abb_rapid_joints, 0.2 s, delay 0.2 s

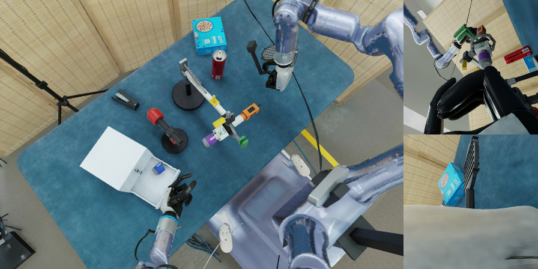R joints 87 -76 41 -39 108 102 -355, 449 -219 206, 76 -28 -58, -65 -30 -70, 10, tips -20 97 106, -41 106 135, -31 76 72, -48 78 65, -63 79 55. L joints -47 -62 21 -82 112 51 218, 325 234 148, 26 -93 28, 58 -9 -81, 46, tips 12 90 121, 31 126 141, 29 79 84, 44 75 72, 59 76 62. Camera 242 261 920, 22 -19 -96, -65 -76 0
T_ROB_R: MoveAbsJ [86.8,-76.0,40.6,-38.6,108.2,102.5,-354.6], vmax, fine, tool0;
T_ROB_R: g_MoveTo 10.1;
T_ROB_R: Set_thumb [-20.2,96.6,105.7];
T_ROB_R: Set_index [-41.2,105.5,134.6];
T_ROB_R: Set_middle [-30.5,76.3,72.2];
T_ROB_R: Set_ring [-47.6,78.1,65.2];
T_ROB_R: Set_little [-62.7,79.3,54.8];
T_ROB_L: MoveAbsJ [-46.7,-61.8,21.4,-82.4,112.2,50.6,217.7], vmax, fine, tool0;
T_ROB_L: g_MoveTo 46.2;
T_ROB_L: Set_thumb [11.9,89.9,121.1];
T_ROB_L: Set_index [30.9,126.1,141.3];
T_ROB_L: Set_middle [28.5,79.2,83.8];
T_ROB_L: Set_ring [43.7,74.6,72.3];
T_ROB_L: Set_little [58.9,76.4,61.9];

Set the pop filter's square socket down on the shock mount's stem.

T_ROB_R: MoveAbsJ [88.2,-72.0,51.8,-42.5,121.7,101.8,-338.1], vmax, fine, tool0;
T_ROB_R: g_MoveTo 0.0;
T_ROB_R: Set_thumb [-20.3,96.6,105.9];
T_ROB_R: Set_index [-41.1,105.2,134.5];
T_ROB_L: g_MoveTo 54.0;
T_ROB_L: Set_thumb [11.6,90.5,120.3];
T_ROB_L: Set_index [30.9,125.8,141.2];
T_ROB_L: Set_middle [28.5,79.2,83.7];
